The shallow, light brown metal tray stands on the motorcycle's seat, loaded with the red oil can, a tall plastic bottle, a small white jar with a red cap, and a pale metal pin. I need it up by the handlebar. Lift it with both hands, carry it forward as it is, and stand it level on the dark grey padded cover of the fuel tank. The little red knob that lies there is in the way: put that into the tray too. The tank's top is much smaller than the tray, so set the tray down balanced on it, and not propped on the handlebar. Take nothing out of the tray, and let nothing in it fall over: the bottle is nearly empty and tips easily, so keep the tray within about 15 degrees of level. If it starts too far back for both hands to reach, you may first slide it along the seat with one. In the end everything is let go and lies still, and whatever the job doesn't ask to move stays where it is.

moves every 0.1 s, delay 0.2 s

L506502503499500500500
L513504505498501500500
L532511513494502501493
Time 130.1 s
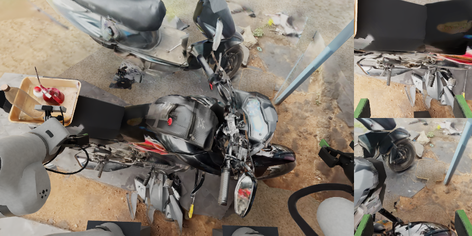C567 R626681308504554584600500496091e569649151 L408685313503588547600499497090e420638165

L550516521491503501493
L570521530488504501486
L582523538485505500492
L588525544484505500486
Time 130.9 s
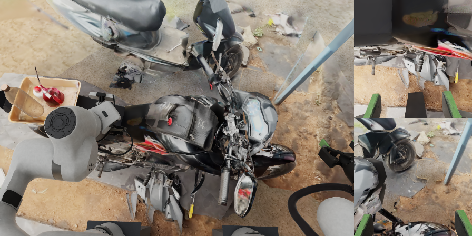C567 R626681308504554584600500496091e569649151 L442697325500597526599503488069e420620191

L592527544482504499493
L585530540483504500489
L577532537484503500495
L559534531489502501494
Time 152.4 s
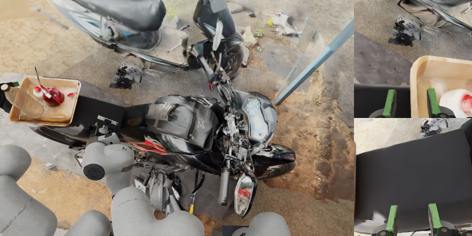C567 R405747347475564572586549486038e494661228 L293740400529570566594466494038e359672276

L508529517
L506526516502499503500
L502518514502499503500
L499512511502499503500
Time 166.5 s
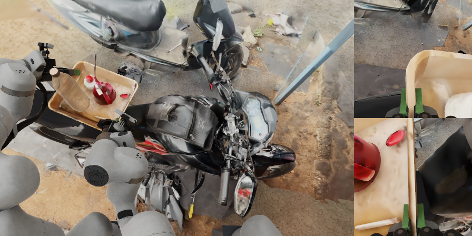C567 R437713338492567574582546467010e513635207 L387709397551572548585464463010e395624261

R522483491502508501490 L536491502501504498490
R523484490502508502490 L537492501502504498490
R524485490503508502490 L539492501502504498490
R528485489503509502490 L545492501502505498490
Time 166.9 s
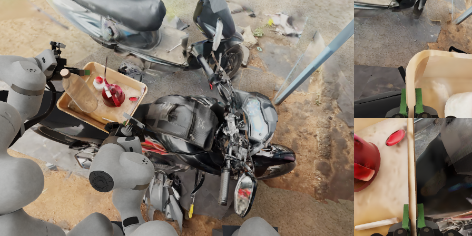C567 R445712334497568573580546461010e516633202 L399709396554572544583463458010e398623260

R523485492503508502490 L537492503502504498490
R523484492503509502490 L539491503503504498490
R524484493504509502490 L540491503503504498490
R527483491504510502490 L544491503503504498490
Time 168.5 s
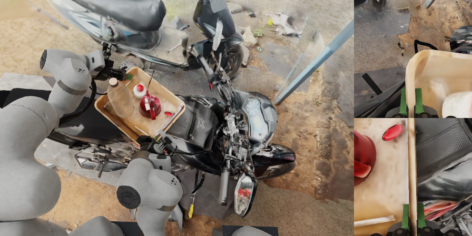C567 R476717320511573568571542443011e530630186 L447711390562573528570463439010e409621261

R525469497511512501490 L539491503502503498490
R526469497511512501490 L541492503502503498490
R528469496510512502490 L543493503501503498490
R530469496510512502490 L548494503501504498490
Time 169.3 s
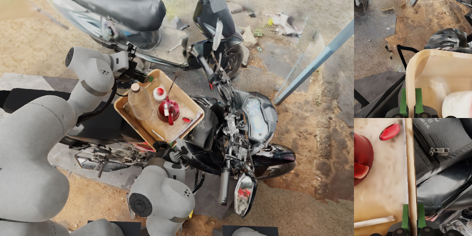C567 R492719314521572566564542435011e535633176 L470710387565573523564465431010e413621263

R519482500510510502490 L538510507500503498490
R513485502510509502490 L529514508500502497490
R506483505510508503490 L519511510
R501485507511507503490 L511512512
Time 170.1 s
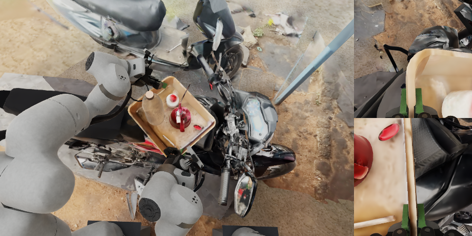C567 R501726310526572565560541431011e536634173 L482719384566573517560462429010e414624267

R495482511511506503490 L503505514503499499490
R495485511511505503490 L503508514503499499490
R495487511510505503490 L502510514503499498490
R495488511510505503490 L502512514503499498490
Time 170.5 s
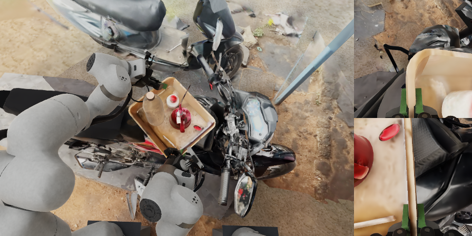C567 R501727310526572565560541431011e535635173 L482720384566573517559463429010e414624268

R495489511510505503490 L502513514503499498490
R495488511509505503490 L501512514503499498490
R495487511509505503490 L501511514503499498490
R495487511509505504490 L501510514502499498490
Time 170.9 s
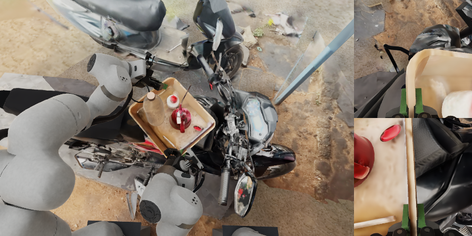C567 R501728310526571566560542432011e534636173 L483721384566573517559463429010e414624269

R495487511508505504490 L501509514502499498490
R495487510508505504490 L501509513502499498490
R494487510508505504490 L501509513502499498490
R494488510508505504490 L501509513502499498490
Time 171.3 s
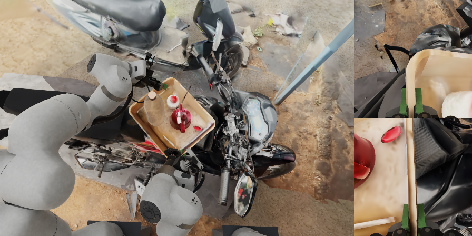C567 R501728310526570566560542432011e534636173 L483721384566573518559463429010e414625269

R494488510508505504490 L501508513502499498490
R494488510508505504490 L501508513502499498490
R494488510508505504490 L501507513502499498490
R496484507508505504490 L501507509503499498490
R498481504508505504490 L501507505503499498490
R498481504508505504490 L500507505502499498490
R498481504508505504490 L500507505502499498490
R498481504508505504535 L500507505502499498536
R498482504508505504535 L500507505502499498536
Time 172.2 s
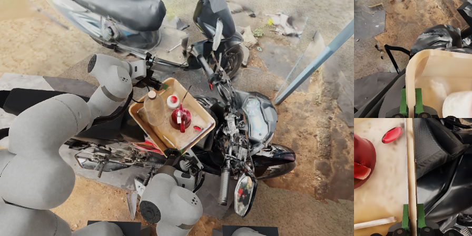C567 R501728310526570566560542432011e534636172 L483721384566573518560463429010e414625269

R498482504508505504535 L500507505502499498536
R496481504508505504526 L502508501501500498524
R494480505508503503513 L505507498499500498511
R494479506508502501500 L505505497
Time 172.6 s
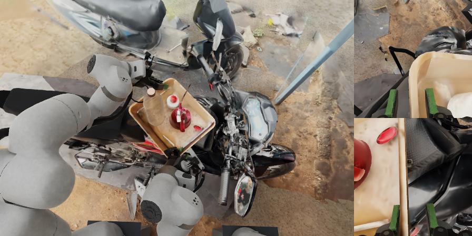C567 R502728310526571566557543430045e534637172 L481722386566572521560465428046e414625270

R496481506507502500500 L504501497
R497485506506501499500 L502499498
R498490504503501499500 L501498499
R498496503 L500498499
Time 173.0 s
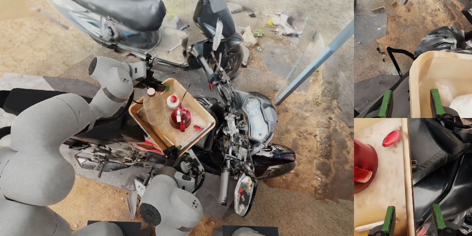C567 R501724311526567569555548432045e534640169 L483724386567571520560464429045e413626271

hold
R499503501
R500504501
R500504501
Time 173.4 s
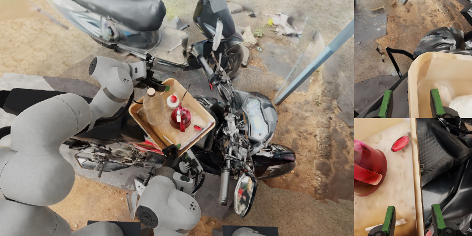C567 R500722311527565571556549433045e533642167 L483724386567571520560463429045e413626271

R499504501
R498504500
R498503500
R498498496 L497494499
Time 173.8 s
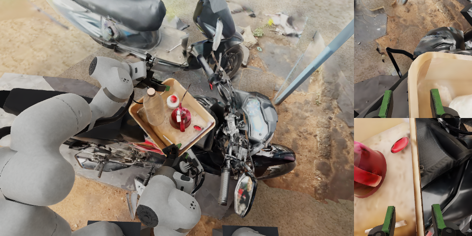C567 R501722311528565570555549433045e533642167 L483724386567571520560463429045e413626271

R499493492 L495490499
R500478481 L489478499
R501464470 L484467498
R502456465 L480459496
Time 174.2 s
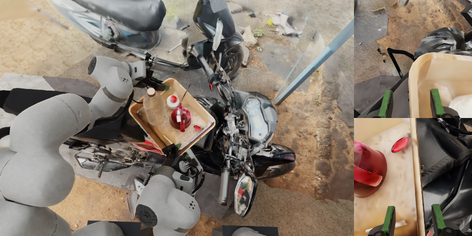C567 R501722311528566570555549432045e534642167 L482722386567571521560464428045e413625270

R503452465501497500500 L478454496
R505461475503497499500 L481461496
R507471485504497498500 L486471496
R509480493503498497500 L490481497
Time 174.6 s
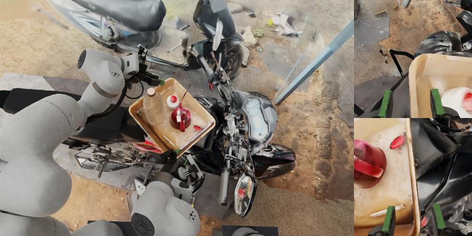C567 R499711301526569567553548430045e545641161 L476710386567571521560465428045e414622264

R511485498502499497500 L493488498
R510487499 L494490499
R509488498 L495492499
R507489498 L494491499
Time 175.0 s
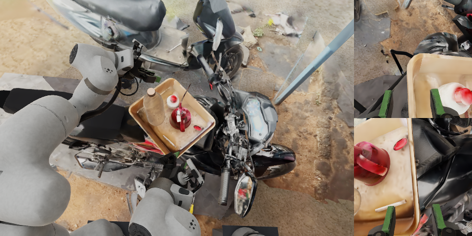C567 R499708299527568569554548431045e549643158 L474705386567571522560466428045e414620261

R506490498 L494490499
R506490498 L494490499
R506490498 L495492499
R506490498 L496495498
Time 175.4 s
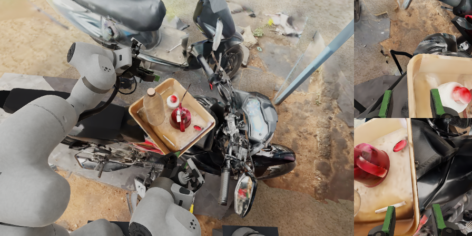C567 R500708299527568568554548431045e549644158 L473703386567571522560465428045e414620260

R506491498 L497497498
R505494498 L497498498
R504498499 L497498499
R504501500 L498499500
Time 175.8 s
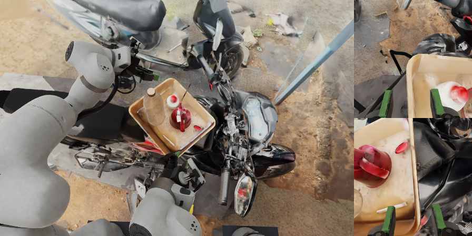C567 R500705299527567569555548432045e550645157 L472702386567571521560464428045e414619260

R503503501
R502503501
R500502501 L501502500
R498501501 L501502500
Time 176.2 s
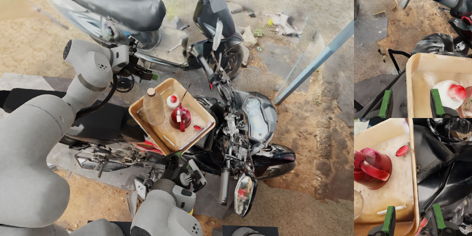C567 R502705298528566570556548432045e550646156 L472701386568571520560463429045e414619260

R498501501
R498501501
R498501501
R498501501
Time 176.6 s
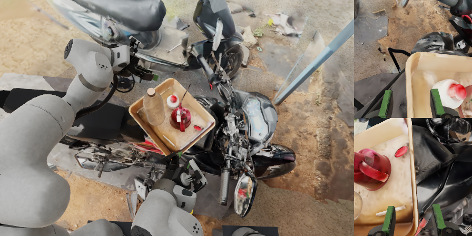C567 R502705298528566570556548432045e550646156 L472701385567572519560463429045e414619260

R498501501
R498501501
hold
hold
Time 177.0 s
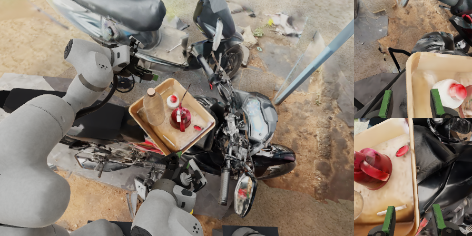C567 R501705298527566570556548433045e550646156 L472701385567572520560463429045e414619260

hold
hold
hold
hold
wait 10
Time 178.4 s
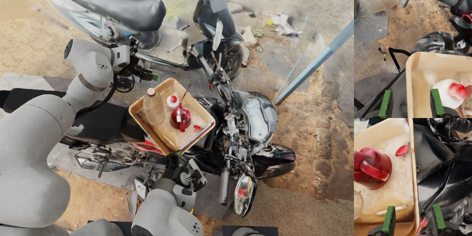C567 R501706299527566570556548432045e550646156 L472701385567572520560463429045e414619260

hold
hold
hold
hold
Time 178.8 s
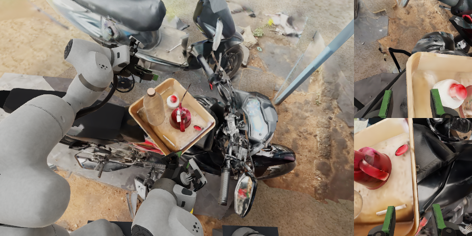C567 R501706299527567569556548432045e550646156 L472701385567572520560464429045e414619260

done
